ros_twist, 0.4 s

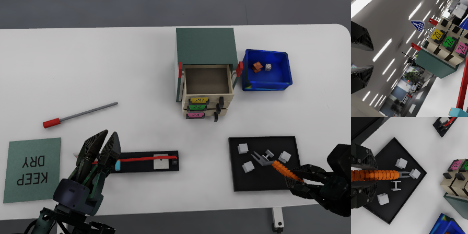R 332 -305 89, 41 39 -82, 69 -72 0, 18. L 402 125 206, 92 -38 5, 35 78 -52, 26. Camera 174 11 858, 38 -4 -92, -2 -100 4

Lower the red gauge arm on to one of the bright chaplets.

right_twist: {linear: {x: 0.000, y: 0.000, z: 0.000}, angular: {x: 0.00, y: 0.00, z: 0.00}}
right_gripper: {position: 0.000}
left_twist: {linear: {x: 0.006, y: 0.035, z: 0.003}, angular: {x: -0.62, y: 0.29, z: 0.16}}
left_gripper: {position: 0.019}
